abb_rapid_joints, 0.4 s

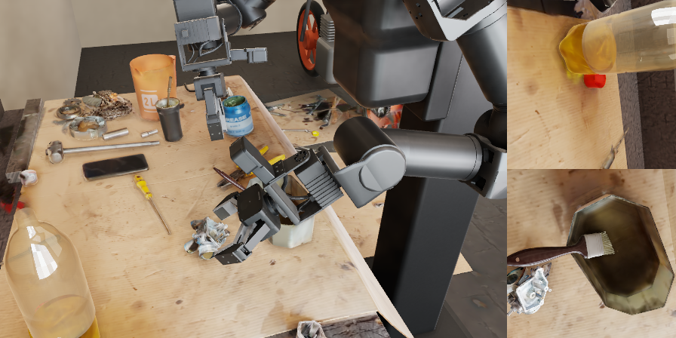R joints -36 -38 57 -118 29 -12 84, 306 -18 216, -6 36 -93, 26 91 33, 68. L joints 33 10 2 -136 5 45 -5, 370 233 154, 83 -12 -55, -16 -99 -2, 107. Camera 440 823 701, -20 -80 -56, -97 25 -1
T_ROB_R: MoveAbsJ [-35.7,-38.4,57.0,-118.0,29.1,-11.9,84.1], vmax, fine, tool0;
T_ROB_R: g_MoveTo 68.4;
T_ROB_L: MoveAbsJ [33.2,9.8,1.9,-136.4,4.7,44.7,-4.8], vmax, fine, tool0;
T_ROB_L: g_MoveTo 106.6;

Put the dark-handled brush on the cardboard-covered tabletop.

T_ROB_R: MoveAbsJ [-41.1,-35.0,61.3,-115.0,28.0,-16.1,87.2], vmax, fine, tool0;
T_ROB_R: g_MoveTo 66.6;
